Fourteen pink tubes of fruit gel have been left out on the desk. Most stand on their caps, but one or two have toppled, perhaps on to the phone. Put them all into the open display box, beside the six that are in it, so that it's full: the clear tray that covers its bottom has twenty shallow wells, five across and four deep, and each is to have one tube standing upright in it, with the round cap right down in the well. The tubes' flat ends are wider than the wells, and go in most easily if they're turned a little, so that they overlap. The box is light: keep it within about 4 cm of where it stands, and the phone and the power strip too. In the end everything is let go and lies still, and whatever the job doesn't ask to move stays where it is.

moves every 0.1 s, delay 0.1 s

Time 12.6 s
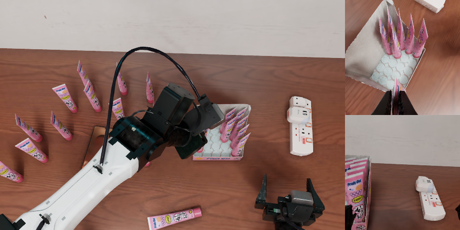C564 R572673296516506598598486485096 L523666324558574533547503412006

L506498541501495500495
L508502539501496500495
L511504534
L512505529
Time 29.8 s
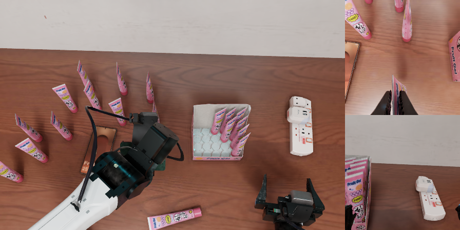C564 R572673296516507598598486485096 L485676319498579561600504499006

L505487504503499498495
L505487504503500498495
L505487504503500498495
L505487504503500498495
L505487504503500498495
L505487504503500498495
L505487504503500498495
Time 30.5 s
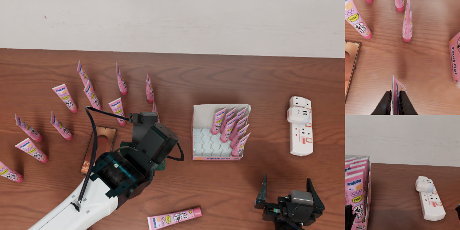C564 R572673296516507598598486485096 L485676319498579562600503499006

L503489503
L501494502
L500497501
L500497500
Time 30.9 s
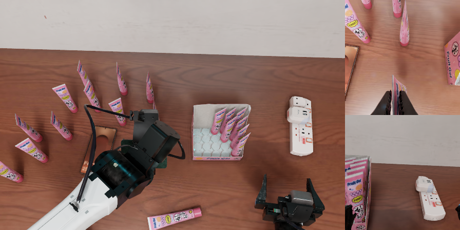C564 R572673296516507598598486485096 L486674320499578563600502499006

L500497500
L500497500
L500497501
L500497500
L500498500
L500498500
L500498500
L500498500
L500498500
L509496500501505500495
L518494499501510500495
L530492498501517500495
L538492499501523500495
L544493498501527500495
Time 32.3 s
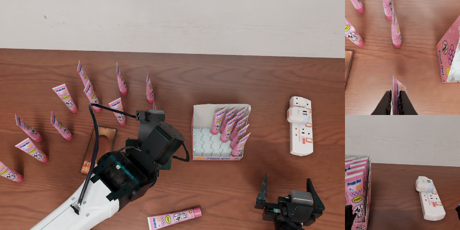C564 R572673296516507598598486485096 L491671319504576564600502491006

L546495497500528501495
L547495496500529501495
L547495497500530501495
L544495500500530501495
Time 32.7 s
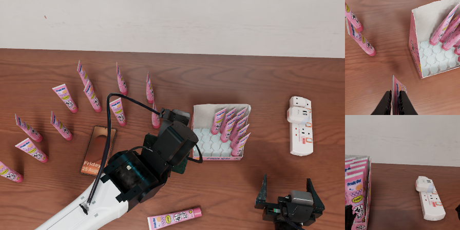C564 R572673296516507598598486485096 L504668318520575563594503467006

L541495503500531501495
L537496510501531500495
L533496515501531500495
L526497524501531500495
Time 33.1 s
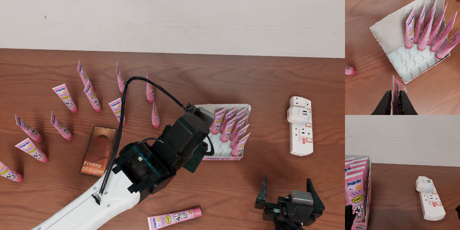C564 R572673296516507598598486485096 L516666320535575556582505443006

L519498531501531500495
L516499533501532500495
L515500532500533500495
L513501531500530499495
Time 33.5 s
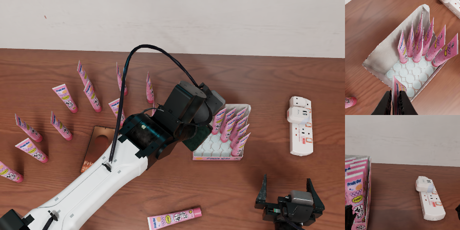C564 R572673296516507598598486485096 L521665331546576546565506424006

L509502529501525498495
L507502522501519497495
L508507512501514497495
L508511506500510497495
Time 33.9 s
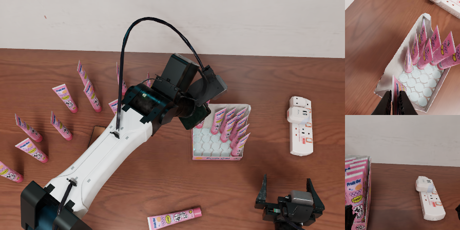C564 R572673296516507598598486485096 L523666341553576537550507414006

L507514504499507497495
L506513504499505497495
L504514503499504497495
L504515501498504498495
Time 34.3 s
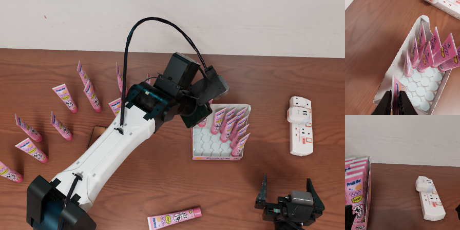C564 R572673296516507598598486485096 L525667343556575536546508412006

L503520498497504499495
L503524497496504499495
L504525496496504499495
L503522496496504500495
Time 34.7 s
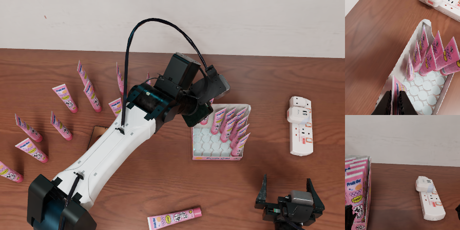C564 R572673296516507598598486485096 L526668344557574537546509412006

L502519495496504500495
L502517496496503499495
L501516496496503499495
L501516496496503499495
L501516496496503499495
L501516496496503499495
L501516496496503499495
L502516496496503499495
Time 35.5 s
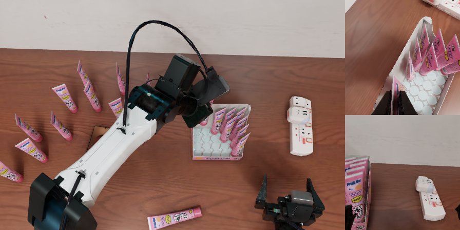C564 R572673296516507598598486485096 L526670344557574537546508412006

L502513496497503500495
L502508497498503500495
L501504498
L501504498
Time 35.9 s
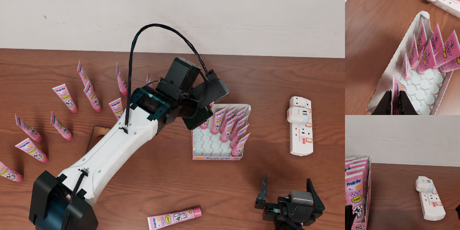C564 R572673296516507598598486485096 L527672343557575534545506411006

L501504498
L500504499
L500504499
L500504499
L500504499
L500504499
L500503499
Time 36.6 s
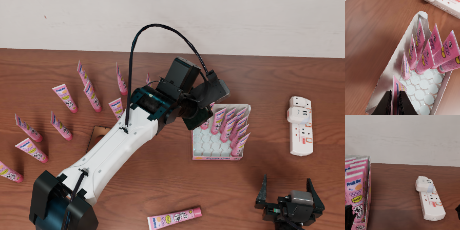C564 R572673296516507598598486485096 L527672343558575533544506410006

L499502499
hold
L499501500
L498501500
L498501500
L498501500
L498502500
L498502500
L498501500
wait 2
L499504501
L500507502
L501508502
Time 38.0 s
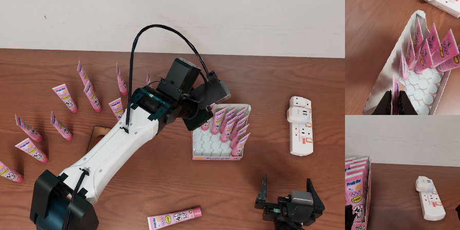C564 R572673296516507598598486485096 L527673343558575532543506410006

L501509503
L502508503
L502508503499500500495
L502508503
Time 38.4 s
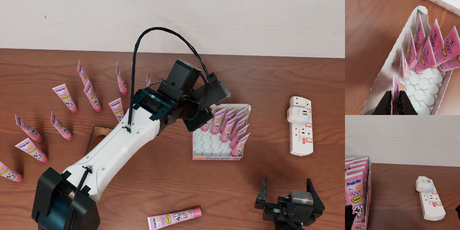C564 R572673296516507598598486485096 L528676343558575532543505410006

L503508504
L503505504
L503504504500500500495
L503506504
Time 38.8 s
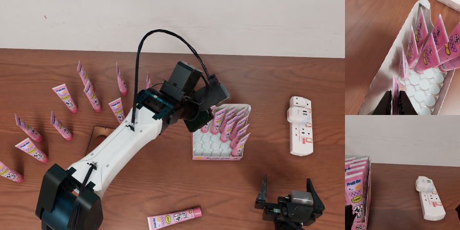C564 R572673296516507598598486485096 L528679344557576531543504410006

L503505504
L504503505
L504501505
L504502505
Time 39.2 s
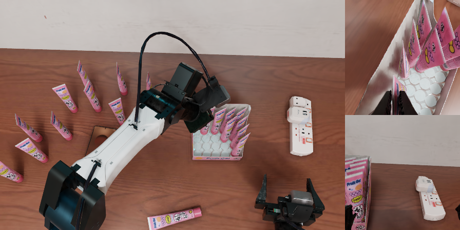C564 R572673296516507598598486485096 L528682344557577530543504410006

L504504504
L504506504
L504507503500500500495
L503508502
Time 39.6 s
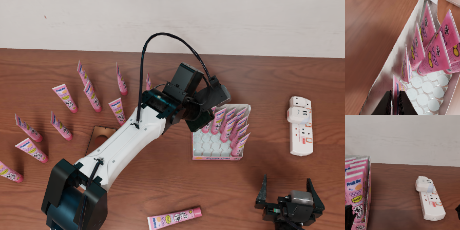C564 R572673296516507598598486485096 L529683345557576530543504410006

L503508502499500501495
L503506502
L503506503
L503506502500500500495
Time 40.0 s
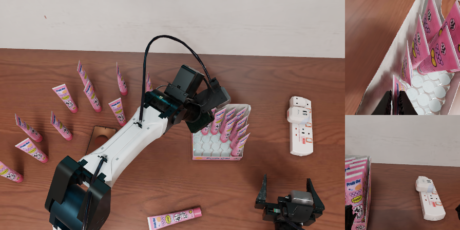C564 R572673296516507598598486485096 L529687346556577529543503410006

L503506502
L503507502499500501495
L502510501
L502511501
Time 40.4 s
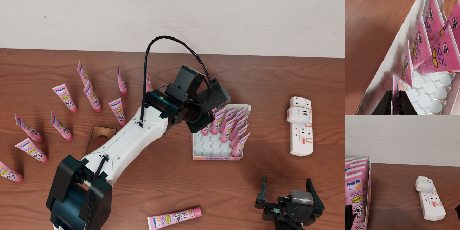C564 R572673296516507598598486485096 L530687346556577529542503410006

L500500500500500500495
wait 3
L500500500500500500514
L500500500500500500512
L500500500500500500509
L498501502
L498501502
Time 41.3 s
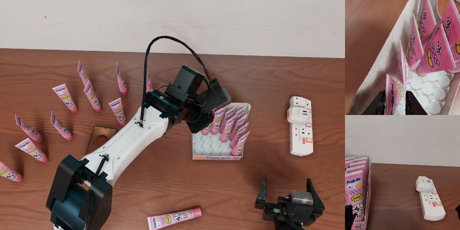C564 R572673296516507598598486485096 L530687345557577528542502409017

L498501502
L494493500
L490485498
L485474496500496501500
L480462496501492500500
L479452500503484499500
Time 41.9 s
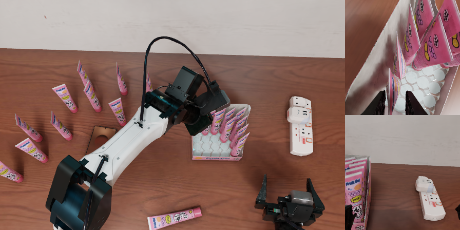C564 R572673296516507598598486485096 L528688343555580524541499409017

L481446502504477498500
L479452500502473498517
L475462500500471499517
L469473501499471499508
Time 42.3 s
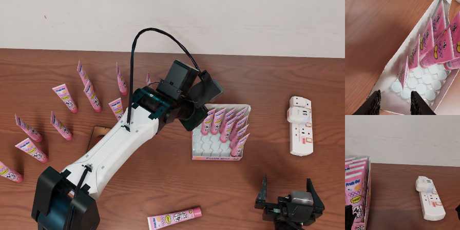C564 R572673296516507598598486485096 L522677344550579536558500418029

L465479503499470499500
L462481503499470499500
L460480505499470499500
L457480506500469499500
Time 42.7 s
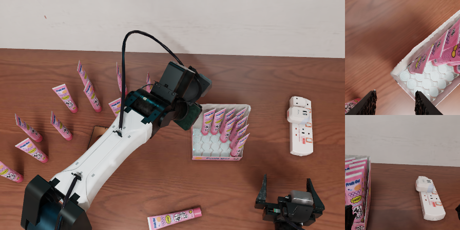C564 R572673296516507598598486485096 L514676345539581543576498435033

L457480507501469498500
L458481505501469499500
L458481505500469499500
L460482505501469499500
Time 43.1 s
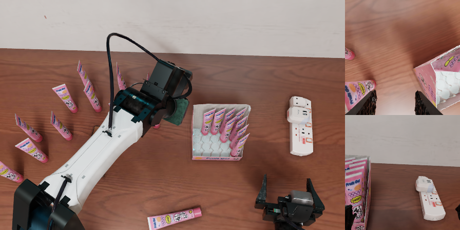C564 R572673296516507598598486485096 L503675347525584549591497458033

L461481507502469498500
L470487509503476499500
L478491510503483500500
L485496509502489501500
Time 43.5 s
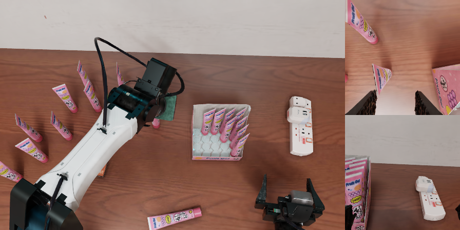C564 R572673296516507598598486485096 L494677349512586550598497482033

L488500508501492501500
L491500507501494501500
L493501507500495501500
L494500507501495501500
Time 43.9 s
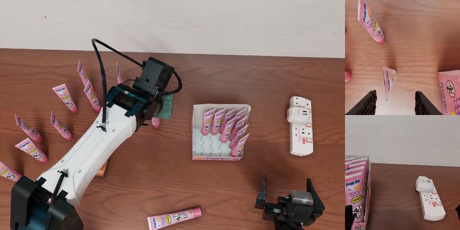C564 R572673296516507598598486485096 L491678350509586550599497486033

L494501507501495501500
L494500508501496501500
L494500508501496501500
L495499508501496501500
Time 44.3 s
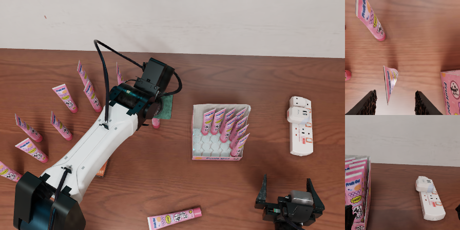C564 R572673296516507598598486485096 L491681350508587548599498487033

L496495507502496501500
L497491507503496501500
L497489507504496500500
L497489507504497500500
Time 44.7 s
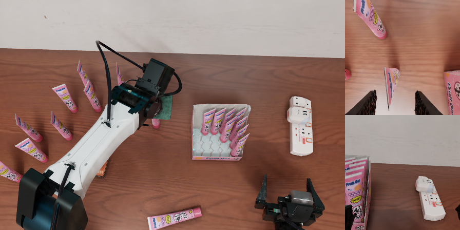C564 R572673296516507598598486485096 L491683350507588547599499488033

L497489506503497500500
L497490506503497500500
L497489506504497500500
L497489506503497500500
L497490506503497500500
L497490506503497500500
L497489506503497500500
L497489506503497500500
L497489506503497500500
L497489506504497500500
L497489506503497500500
L497491506503497500500
L497491506503497500500
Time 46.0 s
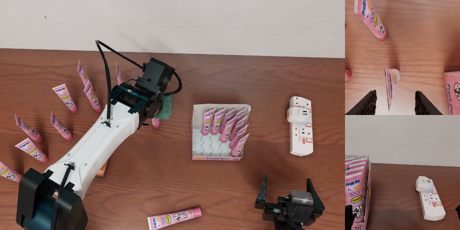C564 R572673296516507598598486485096 L491683351507588547599499488033

L497493505503497500500
L497493505503497500500
L497493504503497500500
L497493504503497501500
L497493504502497501500
L497493504502497500500
L498493504502498500500
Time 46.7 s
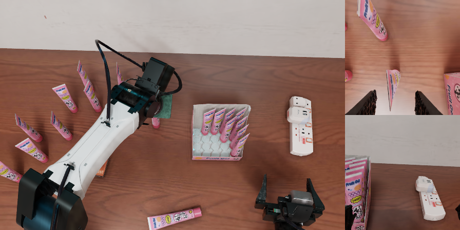C564 R572673296516507598598486485096 L490682351506588548599499489033

L498493504502498500500
L498493504502498500500
L498493504502498500500
L498494504502498500500
L498494504502498500500
L497495504502498500500
L497495503
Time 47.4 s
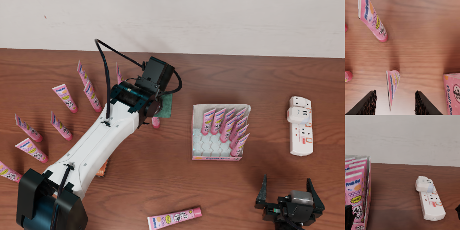C564 R572673296516507598598486485096 L490682351507587548599499489033

L498495503
L498496503
L498495503
L497501504
L496507506500498500500
L496512506
L496516506498498501500
L497514504
L498511502498499501500
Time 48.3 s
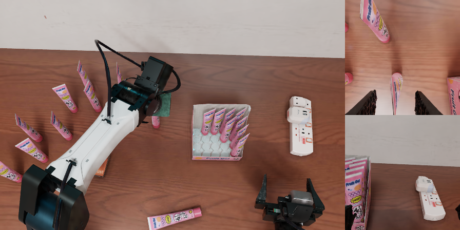C564 R572673296516507598598486485096 L489685353505588547600499490033

L499506502
L500503502
hold
L500499502
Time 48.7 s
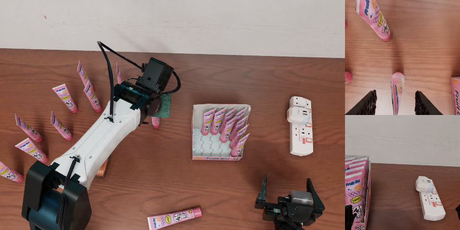C564 R572673296516507598598486485096 L489687353504589546600500491033

L500499502501499500467
L500499502501499500467
L499499502501499500489
hold
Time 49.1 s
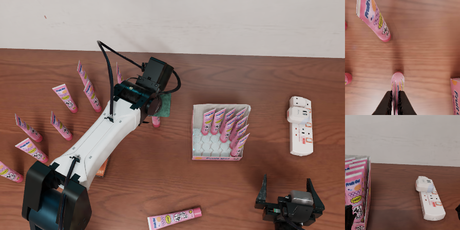C564 R572673296516507598598486485096 L489687353505589546600500491005

hold
hold
L499492500
L499484499
L503471495
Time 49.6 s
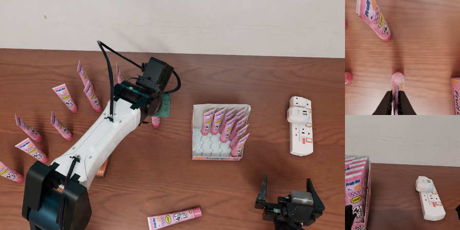C564 R572673296516507598598486485096 L489687353504589545600500491004

L507461493
L509462492503500499496
L509464492504500499496
L509471493504501499496
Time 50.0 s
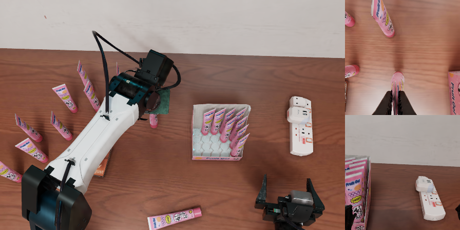C564 R572673296516507598598486485096 L488680351502590543600501492004

L508477495504501498496
L506480497505500498496
L505481497504500499496
L505481497504501499496
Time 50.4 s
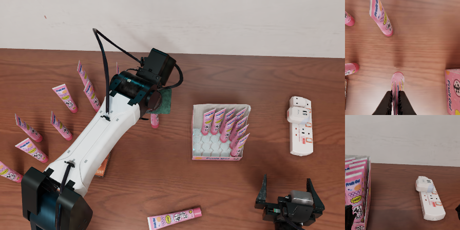C564 R572673296516507598598486485096 L489678350503590543600501493004

L505481497505501499496
L505481497505501499496
L505481497504501499496
L506481497504501499496
L506481497505501499496
L506482497504501499496
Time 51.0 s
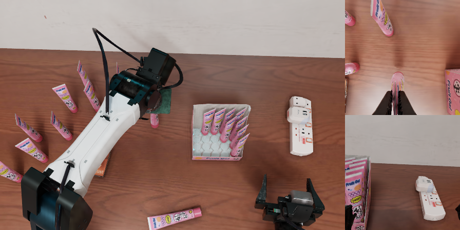C564 R572673296516507598598486485096 L489678350502590543600501493004

L505482497504501499496
L505482497504501498496
L505482497504501499496
L505482497504501499496
L505482497504501498496
L505482497504501498496
L505482497504501499496
L505482497504501499496
L505482497504501499496
L505482497504501499496
L505482497504501498496
L505483497504501498496
L503485498504501499496
L502487499503500499496
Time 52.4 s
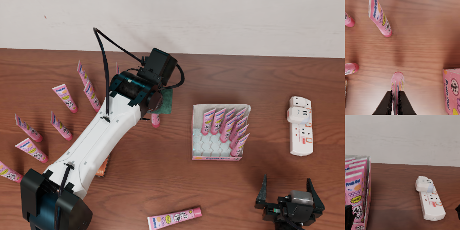C564 R572673296516507598598486485096 L490677350503590544600501492004

L502488499503500499496
L502489499503500499496
L502489499
L502489499
L504481494504506499496
L507473490505511498496
L511462483507518498496
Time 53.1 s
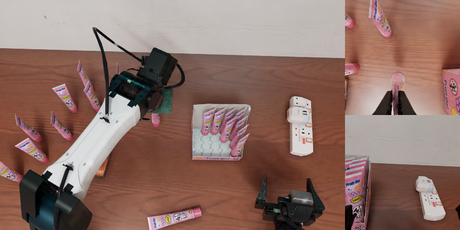C564 R572673296516507598598486485096 L490675350503589545600501491004

L515457477507524498497
L517460472507528499496
L517465471505529500496
L517469470504530501496
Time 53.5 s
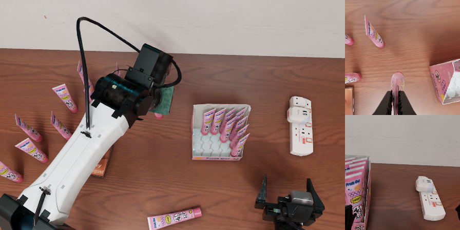C564 R572673296516507598598486485096 L493660345515584553596500473004

L518469471504531501496
L522463473506531499497
L525454475508531498496
L528458483509531497496
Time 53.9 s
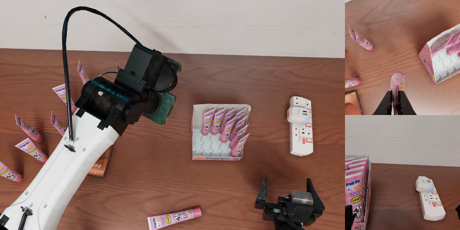C564 R572673296516507598598486485096 L496651337526583549586503449004

L529465491509531496496
L533481501507526497497
L536495508504521499496
L535510511500515501496
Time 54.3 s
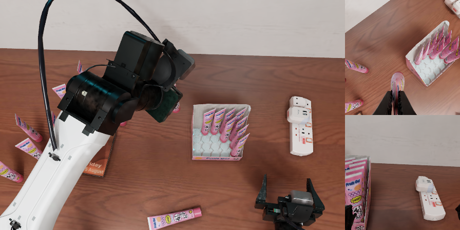C564 R572673296516507598598486485096 L503637336541576550571507430004

L530520508497511501496
L524519505498507500497
L520515503499505499496
L518513503499505499497
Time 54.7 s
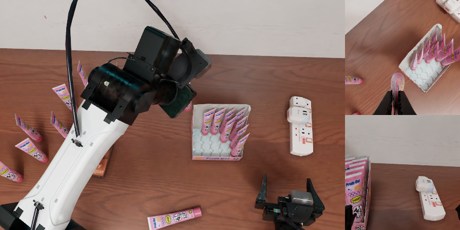C564 R572673296516507598598486485096 L511641338544576547566508425004

L515518502497504500497
L513521503497503500497
L514521502497503500496
L512523500496503501497
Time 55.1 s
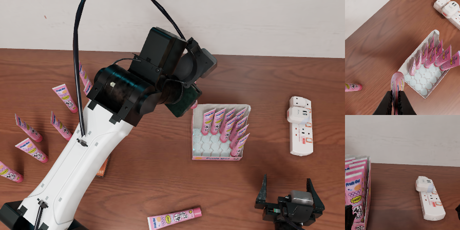C564 R572673296516507598598486485096 L513641339546575548565509424004

L512523500496502501497
L510522501497502501497
L508521501496502501497
L505518500496501501496
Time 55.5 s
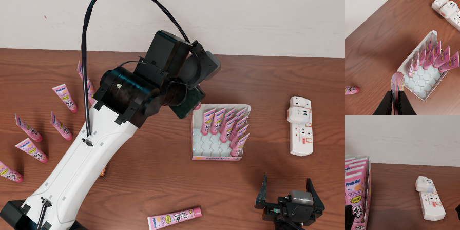C564 R572673296516507598598486485096 L515643339546575547564508423004

L505516500497501501497
L505516500497501501497
L505516500497501501497
L505514500497501501497
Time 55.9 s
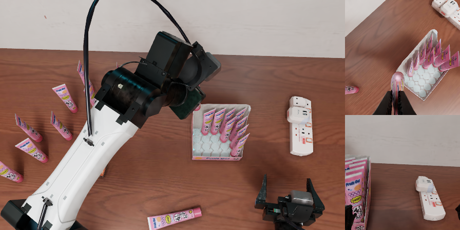C564 R572673296516507598598486485096 L515644339546575547564508423004

L505514500497501501497
L505514500497501501497
L505514500497501501497
L505514500497501501497
L504514501497501501497
L503512501
L502507500
